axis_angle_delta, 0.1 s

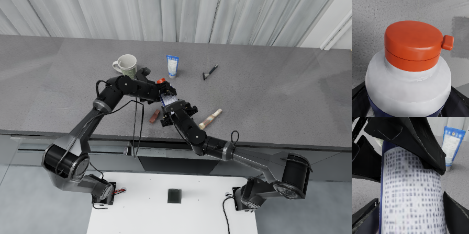R 293 25 156, 82 43 -36, 47 -88 2, 62. L 330 45 177, 35 -64 -69, 0 -73 68, 63. Camera -109 8 795, 48 0 -88, 3 -100 2

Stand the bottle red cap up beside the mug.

right position: -0.1 -0.1 -0.3; rotation: -0.36 0.91 -0.21 0.6; gripper: 8.9
left position: -0.1 -0.1 0.3; rotation: -0.28 -0.86 -0.42 1.0; gripper: 2.2
